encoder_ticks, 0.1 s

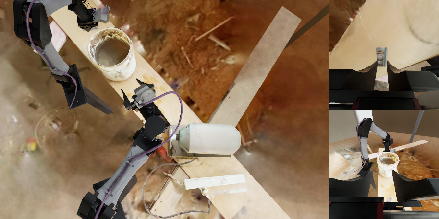R joints 34 105 83 32 -71 11, 291 87 324, -27 96 6, 96 27 -2, 62. L joints 55 103 69 -53 9 74, 179 575 38, 16 -5 -99, -34 -94 -1, 27. Camera 325 -154 1006, 7 17 -98, 93 -36 0
2439,3242,2995,2416,1244,2177,62,2673,3216,2835,1442,2153,2895,27

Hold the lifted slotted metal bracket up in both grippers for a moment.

2439,3242,2995,2416,1244,2177,62,2666,3252,2822,1463,2108,2873,0
